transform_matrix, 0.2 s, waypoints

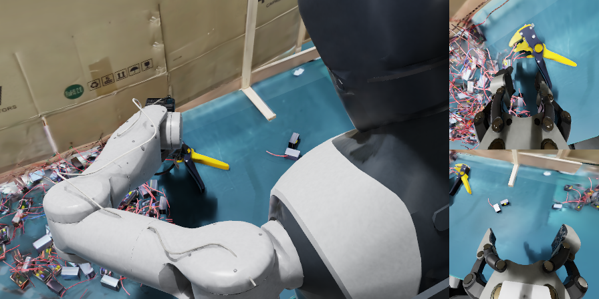R 355 -349 169, 78 21 -60, 25 -97 -1, 121. L 535 117 80, 39 -21 -90, -47 -88 0, 40. Camera -280 410 1171, 55 -30 -78, -48 -88 0
right matrix: 0.578 0.254 0.775 0.355 0.147 -0.967 0.207 -0.349 0.802 -0.006 -0.597 0.169; gripper: 0.121
left matrix: 0.790 -0.474 0.390 0.535 -0.423 -0.881 -0.213 0.117 0.444 0.003 -0.896 0.080; gripper: 0.040

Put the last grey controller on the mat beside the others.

left matrix: 0.803 -0.452 0.388 0.540 -0.406 -0.892 -0.199 0.135 0.436 0.002 -0.900 0.075
